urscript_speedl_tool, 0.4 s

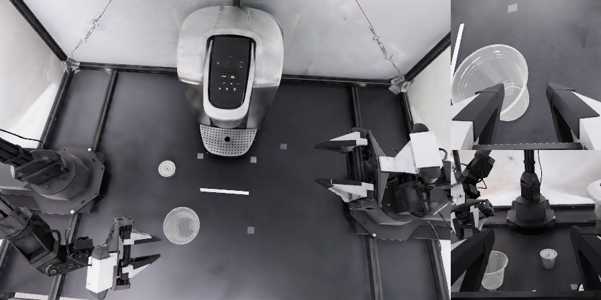R 179 469 152, -99 -9 8, 8 1 100, 61. L -170 671 5, 87 48 12, -4 31 -95, 34. Camera 786, 0 93 36, 100 0 0

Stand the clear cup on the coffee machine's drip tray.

speedl(in_tool([0.000, 0.000, 0.000, 0.00, 0.00, 0.00]), a=5) # right
rq_move(0) # right
speedl(in_tool([-0.002, 0.007, 0.126, 0.00, 0.00, 0.00]), a=5) # left
rq_move(115) # left
